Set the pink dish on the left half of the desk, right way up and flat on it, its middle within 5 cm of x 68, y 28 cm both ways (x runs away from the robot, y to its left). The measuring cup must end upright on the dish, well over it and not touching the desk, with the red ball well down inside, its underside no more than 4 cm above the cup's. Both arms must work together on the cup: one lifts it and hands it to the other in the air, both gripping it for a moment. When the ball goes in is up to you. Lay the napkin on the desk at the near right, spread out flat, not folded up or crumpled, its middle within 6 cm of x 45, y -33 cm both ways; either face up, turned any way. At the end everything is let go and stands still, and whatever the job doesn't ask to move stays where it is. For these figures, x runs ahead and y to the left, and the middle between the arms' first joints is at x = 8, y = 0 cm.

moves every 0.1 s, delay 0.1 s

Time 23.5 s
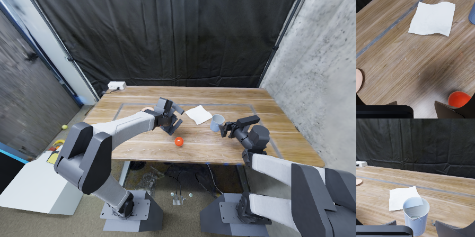C547 R561628360473509596596498528074 L483640359528576558575521437073

R499507497 L517484464492494491500
R499508497 L517484465491494491500
R499509497 L519483463491494491500
R499509497 L518483466492495491500
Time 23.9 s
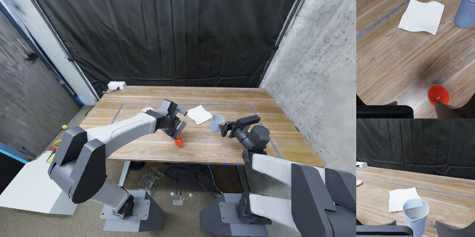C547 R561627360473509596596497527074 L488639350530580552578511439073

R499509497 L514489474495496492500
R499509497 L510494482497496493500
R499509497 L509499485497497494500
R500508497 L508501486498497495500
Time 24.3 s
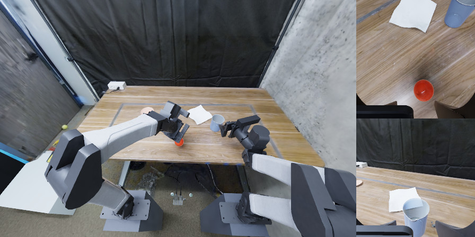C547 R561628360473509596596497528074 L491640344532582548580504440073

R500507497 L508497490500498495500
R500507497 L507497494501498496500
R500507497 L506496498502499496500
R500507497 L506497499502499496500
